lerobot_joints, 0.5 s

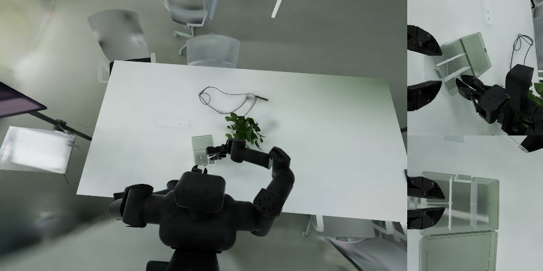R joints -57 -37 101 -92 -20 27 32, 329 -55 44, -8 40 -91, 98 20 0, 15. L joints 5 39 -68 -127 44 20 65, 222 18 145, 68 -18 -71, -25 -97 0, 47. Camera 67 -8 1360, 31 2 -95, 7 -100 0
{"right_j1.pos": -56.9, "right_j2.pos": -36.8, "right_j3.pos": 101.1, "right_j4.pos": -92.3, "right_j5.pos": -19.8, "right_j6.pos": 27.5, "right_j7.pos": 32.3, "right_grip.pos": 14, "left_j1.pos": 4.5, "left_j2.pos": 39.1, "left_j3.pos": -68.3, "left_j4.pos": -127.0, "left_j5.pos": 44.3, "left_j6.pos": 19.9, "left_j7.pos": 64.8, "left_grip.pos": 45}

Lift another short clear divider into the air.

{"right_j1.pos": -59.3, "right_j2.pos": -39.5, "right_j3.pos": 99.9, "right_j4.pos": -98.7, "right_j5.pos": -22.3, "right_j6.pos": 31.9, "right_j7.pos": 33.4, "right_grip.pos": 19, "left_j1.pos": 4.7, "left_j2.pos": 39.3, "left_j3.pos": -68.7, "left_j4.pos": -126.9, "left_j5.pos": 43.5, "left_j6.pos": 19.3, "left_j7.pos": 64.4, "left_grip.pos": 35}
